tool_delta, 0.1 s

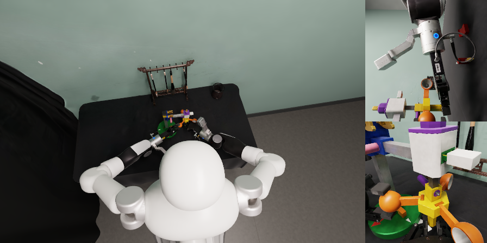R -3 1185 562, -77 15 62, 63 7 77, 14. L -55 1142 509, 80 5 59, -4 100 -4, 40. Camera 1267, -2 90 43, 100 2 0

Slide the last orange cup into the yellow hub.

R500500500500500500486 L500496475501500500506
